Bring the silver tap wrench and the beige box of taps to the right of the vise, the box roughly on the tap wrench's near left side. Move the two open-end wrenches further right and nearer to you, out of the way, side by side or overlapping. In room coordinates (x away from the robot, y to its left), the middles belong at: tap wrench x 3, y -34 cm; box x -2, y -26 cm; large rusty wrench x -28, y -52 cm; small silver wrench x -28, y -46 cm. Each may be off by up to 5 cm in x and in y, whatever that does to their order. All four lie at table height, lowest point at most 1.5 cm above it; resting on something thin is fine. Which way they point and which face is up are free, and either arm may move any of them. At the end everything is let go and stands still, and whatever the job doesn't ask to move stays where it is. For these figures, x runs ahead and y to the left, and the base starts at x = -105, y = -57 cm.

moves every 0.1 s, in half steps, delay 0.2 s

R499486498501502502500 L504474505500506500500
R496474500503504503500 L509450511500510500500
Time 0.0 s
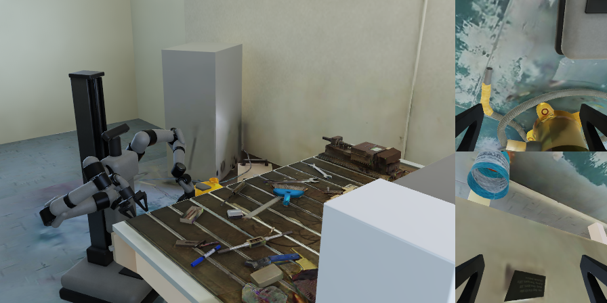C520 R409731666551584483535498594089e315725658 L453780760499600501408498539089e427692831

R496468500506506504500 L515428515501512497493
R496472502503504503500 L518424517501512497493
R496474502502504504500 L515424515499512498500e456432508
R497482503 L512450512500508500500e468446500
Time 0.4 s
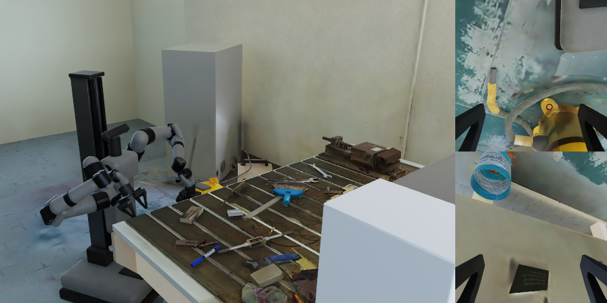C520 R408726665549586483538497592089e316722657 L454769761499600500412499548082e422685833

R496476502507504506500 L525430518500510496500
R496462500510508504500 L526402522501516497500
R496458500507506506500 L519420520501510497500
R496454502504506505495 L525412520502510495491
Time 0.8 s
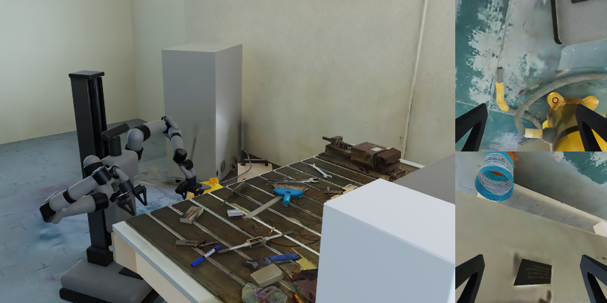C520 R408721664547587483542495591089e316717656 L455757763497600500418498557082e416674834

R494464500503504507495 L509446516503508501491e491426495
R491452495503508507500 L515420520502510499495e480416498
R493444494507510501500 L523388519499516498495
R493452494505508507500 L522406511498512496495
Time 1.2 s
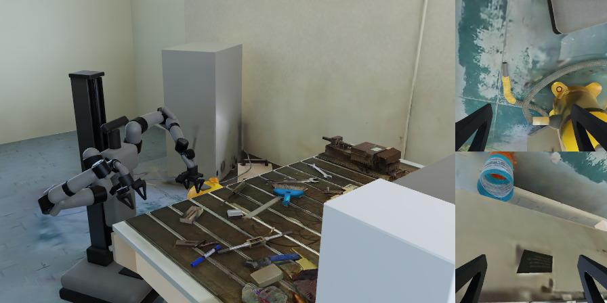C520 R407715665543589485544494590084e316708657 L457746766497600501422497563073e412661836

R494452496503508503500 L522412521501510497500
R492462497501506508500 L509446518503506501500
R493452494503508503500 L517418519502510499500
R491462495504506509500 L513440516502506499500
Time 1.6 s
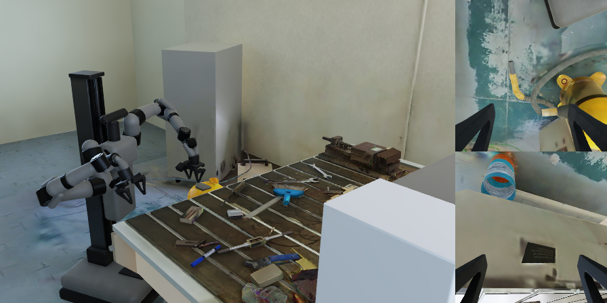C520 R407708664541590485549492587084e315700657 L460730767499600500430500571068e409649836

R493452494505508502500 L519418520501510497500
R492464497503506507500 L512440514502506499500
R494452496503508503495 L519418520502510499491
R493464499503506507495 L511440517502508499491
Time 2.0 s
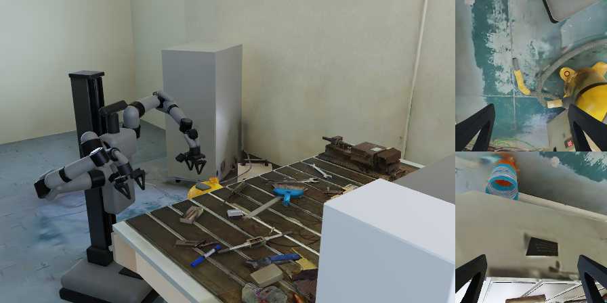C520 R406701663538592486552491585084e314691658 L462719769499600499435500576068e408639837

R494452496503508503500 L517418519501510497495
R492464497503506507500 L511440515500506500500
R491450495503508507500 L519418520500510500495
R494444496507510501500 L520394522500518500495
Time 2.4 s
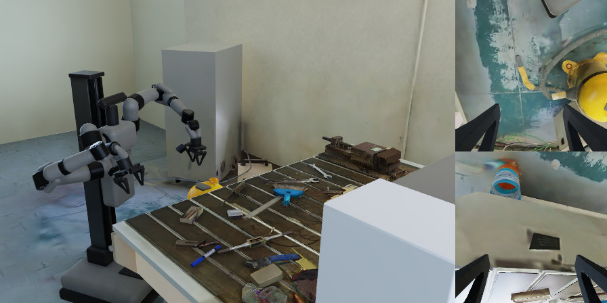C520 R405696662534593487556491583079e313682659 L463707771500600499442500581058e407628837

R491450495503508507500 L518418518501510497500
R494452496503508503500 L517414521501510497495
R492462497504506509500 L507444517503506501495
R493452494505508502500 L517418519502510499500
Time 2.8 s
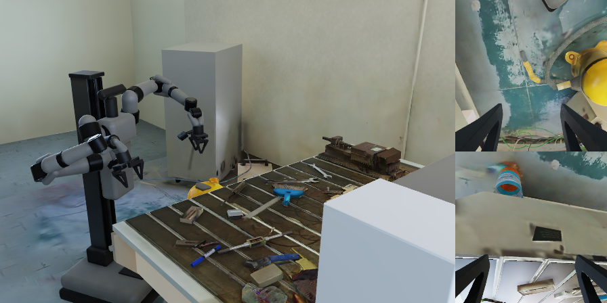C520 R405689661532594488559490580079e312673660 L465693773499600499451501587052e406617838

R492462497504506509500 L512440514502506499500
R494452496503508503495 L518418517502510499500
R493462499501506508495 L510442513500508500500
R494452496503508503500 L517418519499512498500
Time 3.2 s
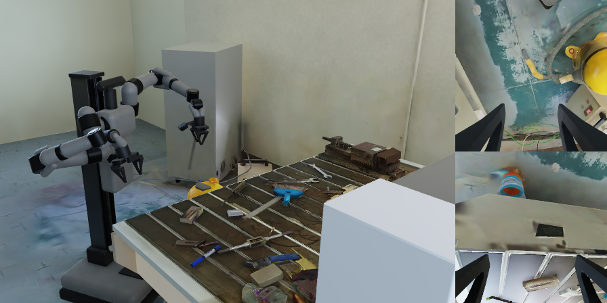C520 R404683661528595490563490577078e311664660 L467682775499600499458500591049e406607838

R493462499503506507500 L510440513502508499500
R493472499502504506500 L511464511
R494486500 L505486507
R496490500 L502494506
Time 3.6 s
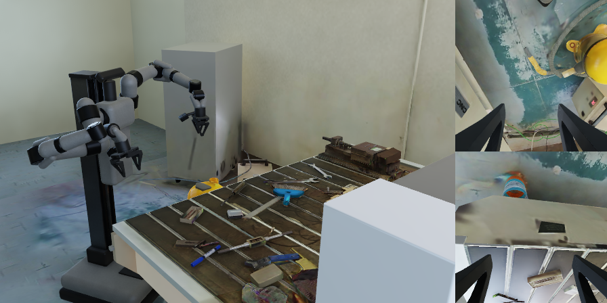C520 R403677660524597490566491575074e311656660 L469672777500600499463501593049e406599838

L503496503
L503498503
L503498503
L503498503
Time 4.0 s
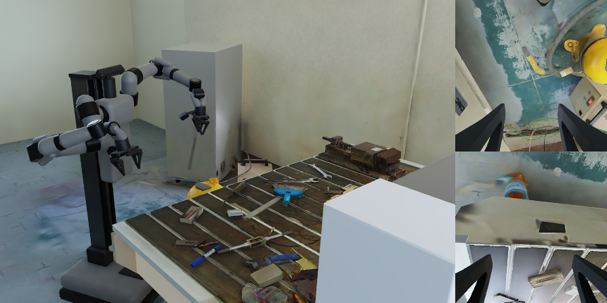C520 R403676660524597490566491575074e311654661 L469672778500600500463500593049e407597838

L503498501
hold
L503496501
L503496501
L503496501
L500496500
L500496500
L500496500
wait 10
R503498501e502496499
R506498504503500501500e505496496
R513498510506498500500e511494489
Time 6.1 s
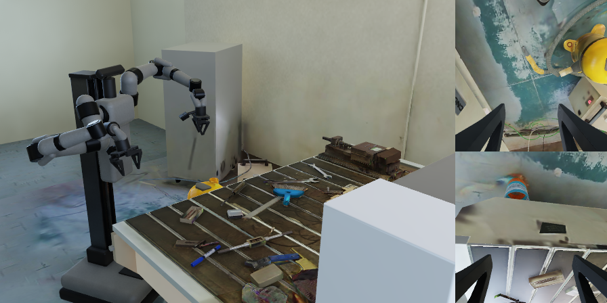C520 R403677660524597490566491574074e311654661 L469672778500600500462500593049e407597838

R519498516511496500500e515492485
R526496522515494500500e522490480
R534496529520492501500e529486475
R538492534520492501500e532482472
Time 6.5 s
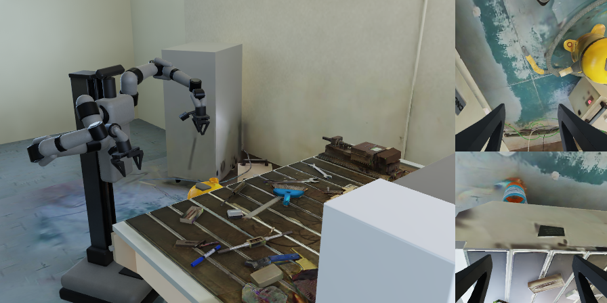C520 R405679662522597496566488574074e313654659 L469672778500600500462500593049e407597838

R538490534522494502500e535478470
R539490536523494503500e537474470
R539490538524496505500e541470468
R538488540525496507500e545464466
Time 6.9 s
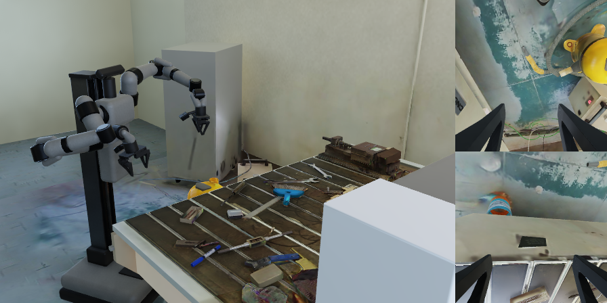C520 R411679668520597512564478574074e319651653 L469672778500600500462500593049e407597838

R538486539525498509500e545460468
R537486537526500511500e548454469
R534484536525502513500e547448472
R531486533522506517500e546444475
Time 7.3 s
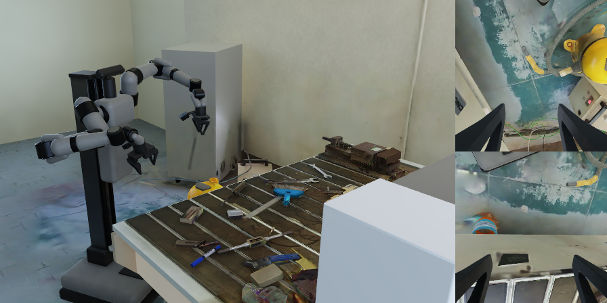C520 R418679676513595530566470569074e327644648 L469672778500600500462500593049e407597838

R527492528521508519500e545440477
R524492521519512520500e540434481
R525482513517516519500e535426486
R524478505511520517500e532418493
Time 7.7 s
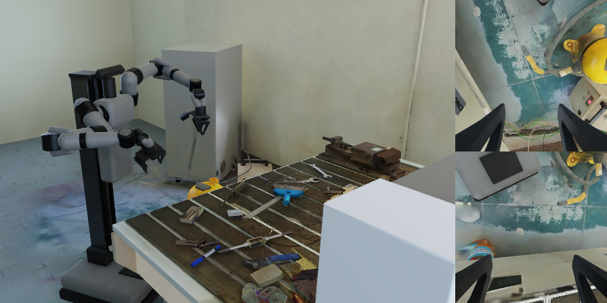C520 R423680681501589545575469558074e335634644 L469672778500600500462500593049e407597838

R518484497510526520500e525418498
R514486486508530520500e519418505
R511484478506534519500e513414512
R505488465504538520500e507414517
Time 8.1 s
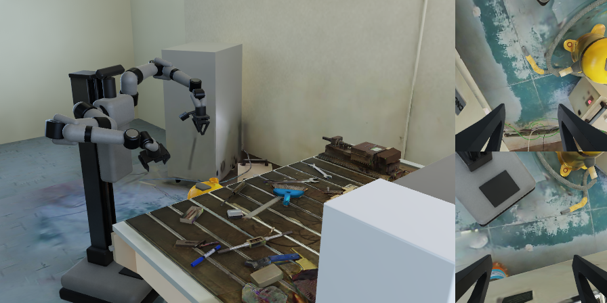C520 R425679682496585553588477542074e340620643 L469672778500600500462500593049e407597838

R504484457501542517500e501416523
R498486449498546516500e494416528
R492484443497548514500e488420533
R486480434496550510500e481424538
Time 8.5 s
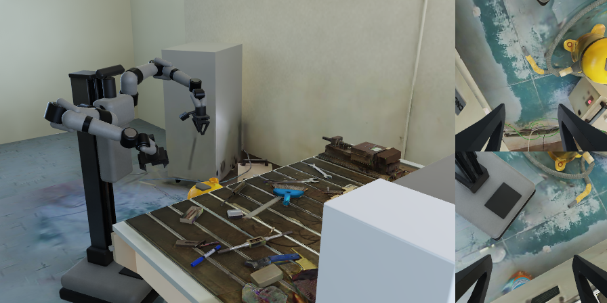C520 R424680675500582557599491514074e341606647 L469672778500600500462500593049e407597838

R481478428493552509500e476428542
R475476428492554508500e473432546
R470474426493554505500e470438549
R461474427493552505500e467446550
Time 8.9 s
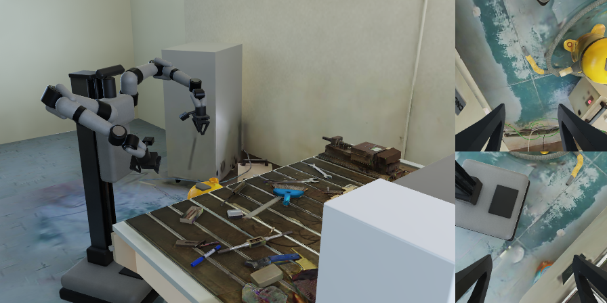C520 R419678663512584553598500479074e336593654 L469672778500600500462500593049e407597838

R458474429493552503500e465452551
R454472435494550500500e463456552
R451474438494548500500e463462552
R450474443493546499500e464468549
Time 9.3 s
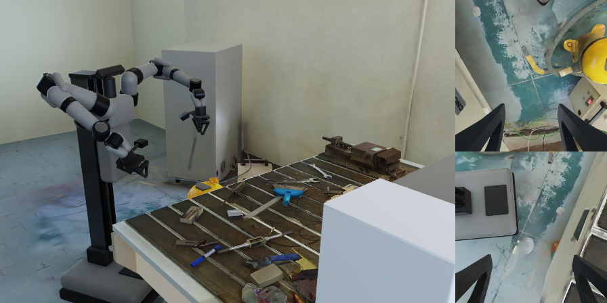C520 R409676651525586545584503446074e330584663 L469672778500600500462500593049e407597838

R452476451495544498500e463474548
R452478457497540497500e466478544
R456480462496536495500e469482541
R458484467497532497500e474486537
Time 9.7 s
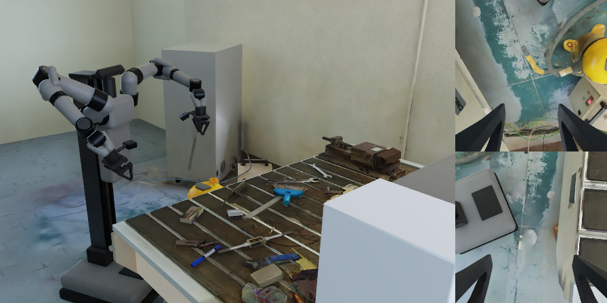C520 R399674643536587534565503424074e323580672 L469672778500600500462500593049e407597838

R464484471497528497500e478488531
R473486477497522497500e483490527
R480488482497518497500e487492521
R486488486497512499500e491494515
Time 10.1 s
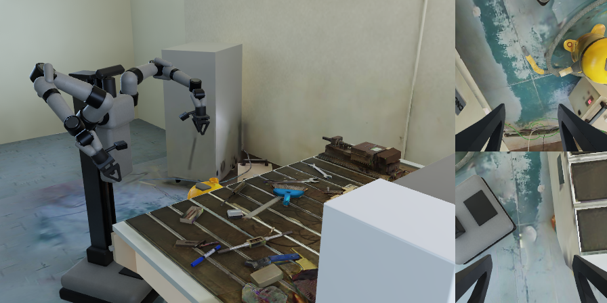C520 R392673639542587527551502414074e319578677 L469672778500600500462500593049e407597838

R494490490499506498500e495494509
R499490492
R500492494
R500492496
